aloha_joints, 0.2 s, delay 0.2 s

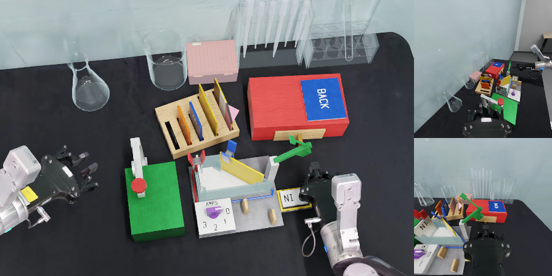R joints 3 49 -44 -111 45 -2 -41, 471 -193 111, 96 11 -26, 11 -99 0, 0. L joints -27 85 46 -111 -60 3 -22, 449 230 232, 63 -66 -42, -76 -63 -16, 17. Camera 96 35 1084, 42 -2 -91, -4 -100 0
[-0.480, 1.489, 0.797, -1.938, -1.043, 0.049, -0.379, 0.25, 0.060, 0.857, -0.772, -1.946, 0.786, -0.040, -0.714, 0.00]

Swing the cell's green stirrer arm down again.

[-0.480, 1.489, 0.797, -1.938, -1.043, 0.049, -0.379, 0.26, 0.119, 0.814, -0.770, -1.894, 0.798, -0.007, -0.688, 0.00]
